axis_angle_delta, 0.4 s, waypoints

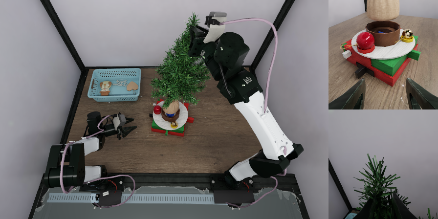R 366 -99 573, 93 35 8, 35 -90 -24, 18. L 259 166 124, 38 -90 -23, -92 -39 0, 43. Camera -168 -8 952, 52 2 -85, 0 -100 -2

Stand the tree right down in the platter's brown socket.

right position: 0.3 0.2 -1.9; rotation: -0.38 -0.92 -0.06 0.2; gripper: 0.0
left position: 0.0 0.0 0.0; rotation: -0.12 0.99 -0.05 0.1; gripper: 4.4
